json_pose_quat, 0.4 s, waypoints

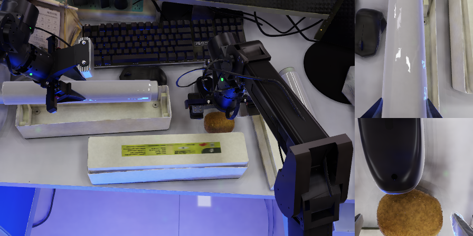R 461 -199 57, 12 0 -99, 7 -100 1, 85. L 487 111 131, 7 -61 -79, -100 -7 -3, 41. Camera 9 -11 848, 49 -10 -87, -5 -100 8
{"right": {"position": [0.461, -0.199, 0.057], "rotation": [0.001, 0.998, 0.035, 0.060], "gripper": 0.085}, "left": {"position": [0.487, 0.111, 0.131], "rotation": [0.209, 0.688, -0.650, 0.248], "gripper": 0.041}}

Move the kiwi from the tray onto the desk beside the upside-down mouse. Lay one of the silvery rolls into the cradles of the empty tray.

{"right": {"position": [0.459, -0.199, 0.081], "rotation": [0.001, 0.997, 0.033, 0.063], "gripper": 0.086}, "left": {"position": [0.481, 0.110, 0.130], "rotation": [0.225, 0.686, -0.648, 0.243], "gripper": 0.000}}
